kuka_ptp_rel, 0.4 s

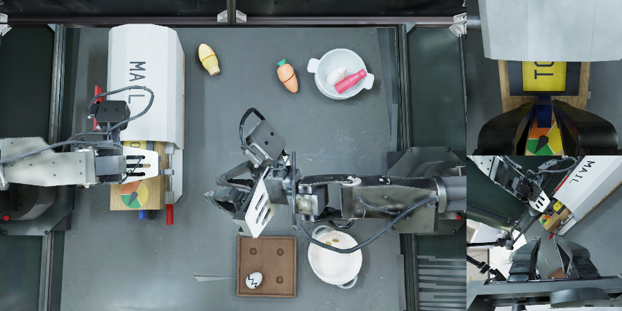R joints 2 -8 21 -22 19 70, 0 26 279, 8 84 -53, 67 -44 -60, 26. L joints 7 -14 34 6 67 -88, 45 201 142, 10 -3 -99, 2 -100 3, 16. Camera -8 0 851, 11 -1 -99, 0 -100 1

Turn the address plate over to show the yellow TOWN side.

R: GRIP(26.4)
L: PTP_REL {A1 1.65, A2 0.33, A3 -0.28, A4 0.25, A5 -0.26, A6 1.63}
L: GRIP(0.0)
